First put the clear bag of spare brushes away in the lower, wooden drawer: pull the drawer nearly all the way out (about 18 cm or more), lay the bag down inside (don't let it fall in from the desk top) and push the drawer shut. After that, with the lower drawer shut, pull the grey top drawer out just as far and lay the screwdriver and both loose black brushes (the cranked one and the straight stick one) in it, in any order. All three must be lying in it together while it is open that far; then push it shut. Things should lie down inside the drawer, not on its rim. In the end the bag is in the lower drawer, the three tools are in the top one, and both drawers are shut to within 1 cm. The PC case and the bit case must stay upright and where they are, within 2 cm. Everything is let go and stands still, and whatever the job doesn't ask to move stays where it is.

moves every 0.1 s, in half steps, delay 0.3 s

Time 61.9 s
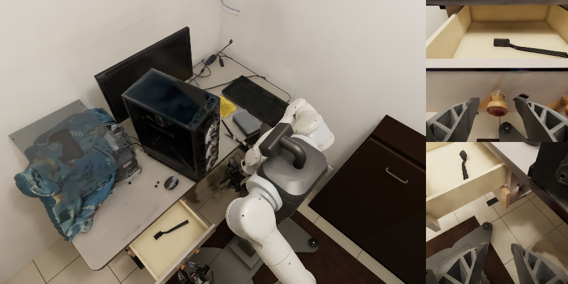C556 R506797380438576482478505598029e600734446 L462817294441554560571500570042e561732264

R504504520500506498500e508494503
R516508563503516494500e529476509
R531510618507530487500e551452513
R549504660508542483500e570432516
R564492687510550481500e581416508
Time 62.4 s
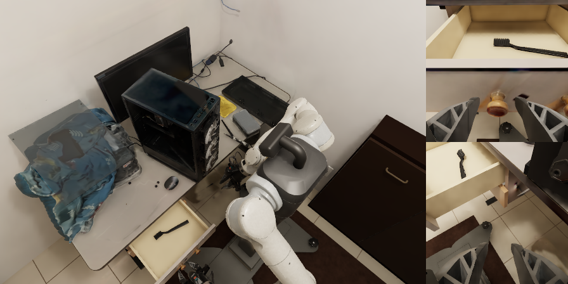C556 R508798383439578484482505598029e602731447 L462817294441554560571500570042e561732264

R578478690512554483500e582408500
R585466677515552487500e575406491
R582460647513544489500e565414484
R567460612509536493500e548432481
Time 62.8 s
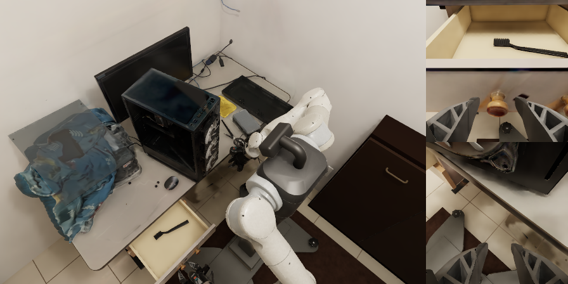C556 R520798417449586507514500599029e616718449 L462817294441554560571500570042e561732264

R538470567508522497500e529460485
R512486525504508500500e512486495
R500496502
hold
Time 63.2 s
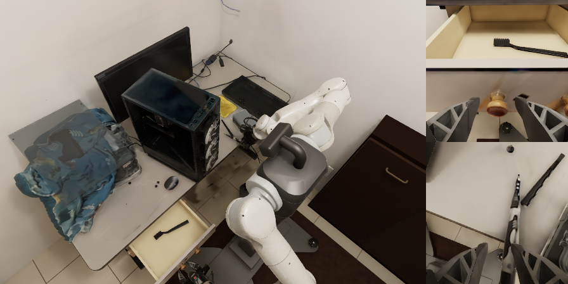C556 R537791446462588529544489589029e628702446 L462817294441554560571500570042e561732264

hold
hold
hold
hold
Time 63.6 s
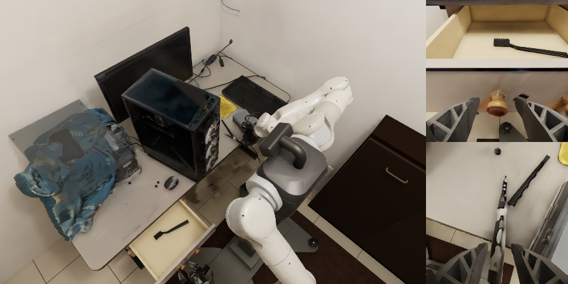C556 R537790446462588529544489589029e629701446 L462817294441554560571500570042e561732264

hold
R498510504500508500500
R495522509500516500500
R495524507500514498500
R495524507500508498500
R491526509
R491528509
R491528509
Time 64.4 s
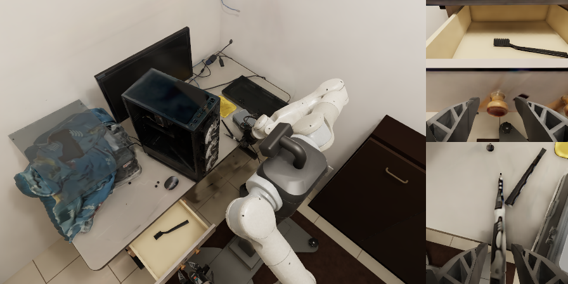C556 R536794447465588532552490585029e626704447 L462817294441554560571500570042e561732264

R493524507
R498512504500502500471
R500504500500502500471
R500502500500500500482
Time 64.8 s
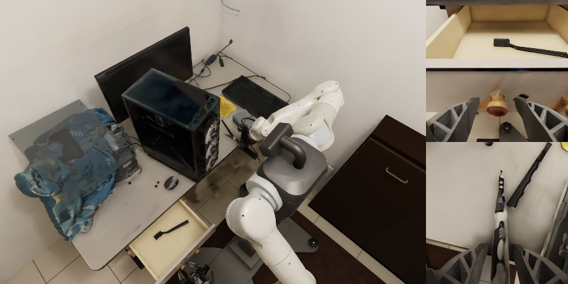C556 R534799449465588533552489585029e624708448 L462817294441554560571500570042e561732264

R500502500500500500482
R500502500500500500482
R502484498500496498490
R503464494500494498490
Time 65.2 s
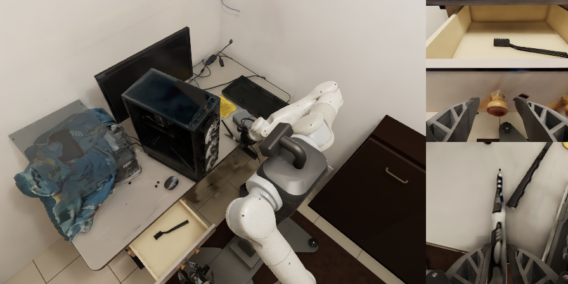C556 R534800449465588533553490584018e623708448 L462817294441554560571500570042e561732264

R501462490500482498490
R500474484499470494490
R504482484499466492490
R502482482499466494490
R504482482499468494490
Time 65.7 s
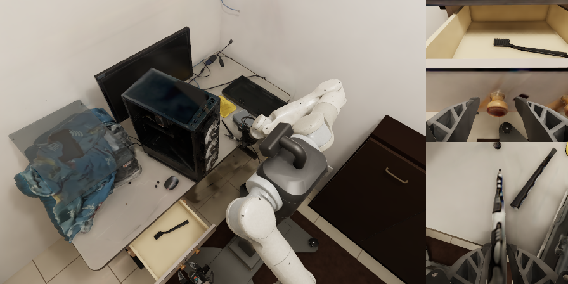C556 R535795446465589528544489589018e626705447 L462817294441554560571500570042e561732264

R504480482499468494490
R504480482499468494490
R504482482499466494490
R505484485499472494490
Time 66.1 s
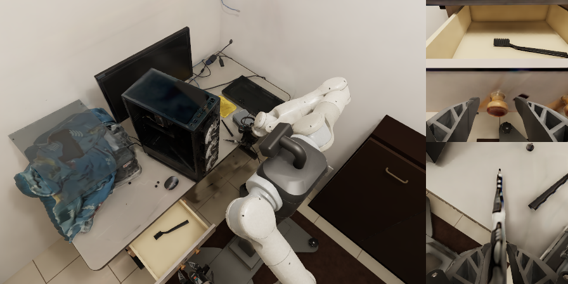C556 R536792442464591518519489597018e628701446 L462817294441554560571500570042e561732264

R503486490500480496490
R500492496500488498490
hold
hold
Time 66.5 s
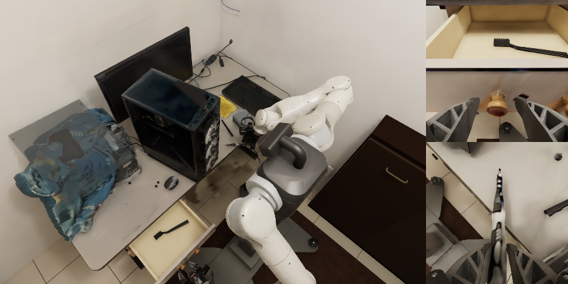C556 R537789438465593508495490599018e630699445 L462817294441554560571500570042e561732264

hold
hold
hold
hold
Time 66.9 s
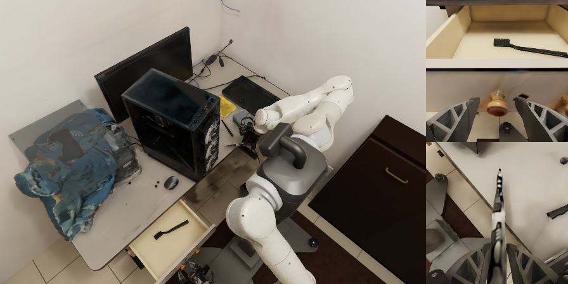C556 R537788437466594507493490599018e630699445 L462817294441554560571500570042e561732264

hold
R508514453488496499490e498504500
R524534369466488497490e496510502
R532536344459484496490e496514502
R520518414480490496490e496508502
R506504477
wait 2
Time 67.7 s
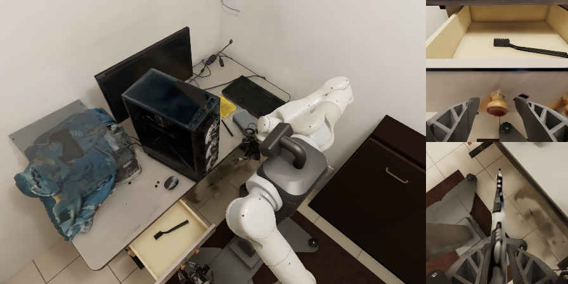C556 R541793417467594487486508599018e630700445 L462817294441554560571500570042e561732264

hold
R495502494e498504502
R483506490498498502490e489516507
R468514479499496506490e475532512
R451522470499494508490e459548518
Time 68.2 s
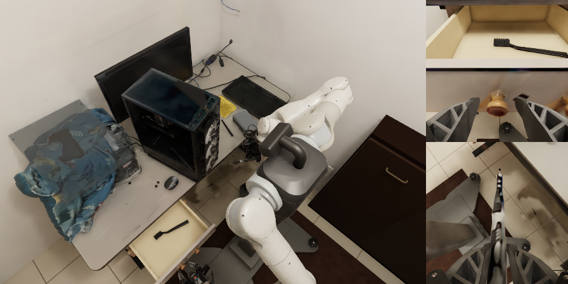C556 R541794416468594487485509599018e628702446 L462817294441554560571500570042e561732264

R438526456497492508490e444564519
R424526445497490510490e431574517
R417526427495490511490e421582509
R412524414495490513490e410586500
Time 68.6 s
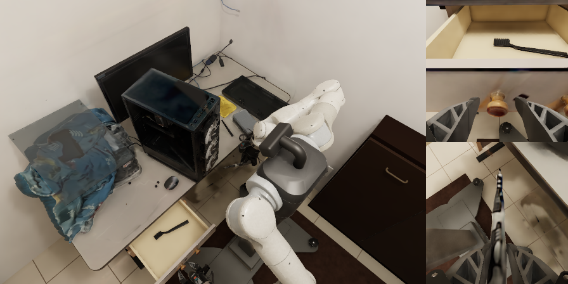C556 R531797409463592484481509598018e620711448 L462817294441554560571500570042e561732264

R408518402495488513490e403586489
R407510390495488513490e397584476
R408500380495488515490e396580464
R416492373495488515490e399570453
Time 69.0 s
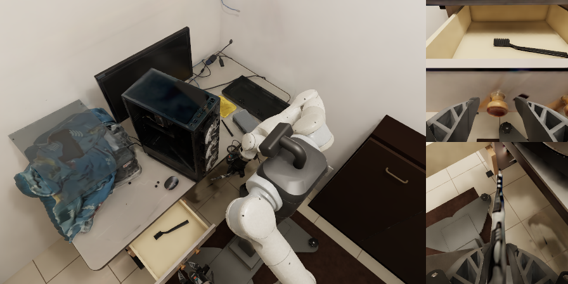C556 R515801395457588479473510596018e605725449 L462817294441554560571500570042e561732264

R424484375495490515490e404560445
R432476378495490515490e412550440
R443470385495492513490e422540439
R452468398495494511490e432530442
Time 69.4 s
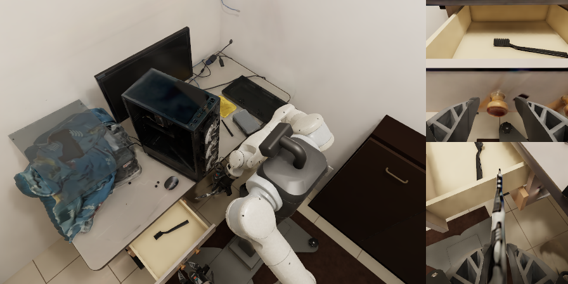C556 R495800370450582473464508593018e584741441 L462817294441554560571500570042e561732264

R464472415497494508490e447520451
R476478440499496508490e462514461
R487488465e480508478
R495498486e493504491
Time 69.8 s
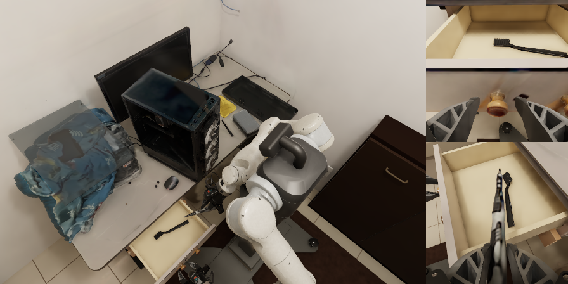C556 R484793348444576468458508591018e568749430 L462817294441554560571500570042e561732264

hold
hold
hold
hold
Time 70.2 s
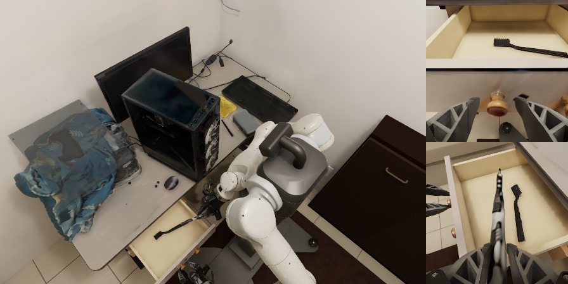C556 R481791341442575467457507590018e563750425 L462817294441554560571500570042e561732264

hold
R494504497e496500498
R473514490e481500488
R446526481e461498474
R424536477e446496461
R413540472e437492452
R411538472e435486446
